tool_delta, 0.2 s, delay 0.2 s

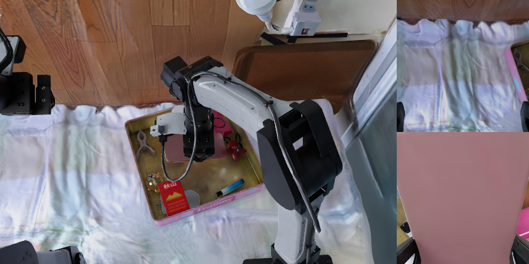R 0 712 404, 0 100 -1, -3 1 100, 74. L -322 498 374, -5 88 47, 100 2 6, 98. Camera 823, 0 85 53, 100 0 0

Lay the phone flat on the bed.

R443495500502499533490 L500500500
